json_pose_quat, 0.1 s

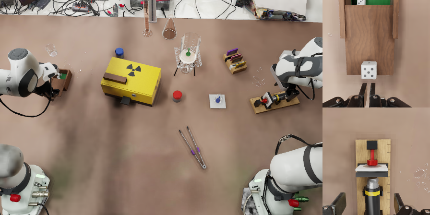R 420 -611 126, 0 0 -100, 97 26 0, 73. L 391 497 52, 0 0 -100, -11 -99 0, 9. Camera -198 -30 1184, 44 -1 -90, 2 -100 2
{"right": {"position": [0.420, -0.611, 0.126], "rotation": [0.001, 0.608, 0.794, 0.000], "gripper": 0.073}, "left": {"position": [0.391, 0.497, 0.052], "rotation": [0.002, -0.998, 0.057, 0.002], "gripper": 0.009}}

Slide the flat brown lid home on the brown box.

{"left": {"position": [0.399, 0.497, 0.052]}}
